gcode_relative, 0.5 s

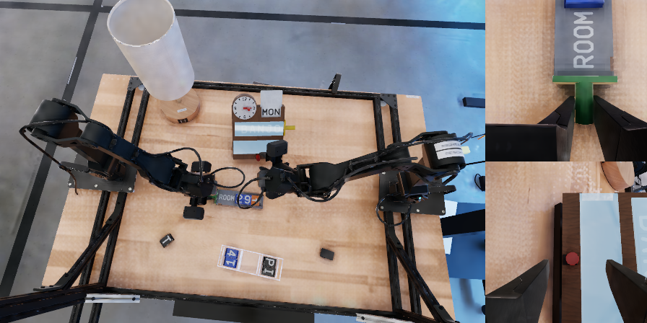R 56 -16 85, 56 56 -61, 70 7 71, 45. L -50 149 19, 0 -42 -91, -100 3 -1, 14. Camera -241 29 905, 34 2 -94, 7 -100 0

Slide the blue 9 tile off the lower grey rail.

T1 G91 G1 X0.0 Y0.0 Z0.0 A0.0 B0.0 C0.0 S45.2
T2 G91 G1 X-0.7 Y-0.4 Z-1.6 A0.0 B0.0 C0.0 S0.0
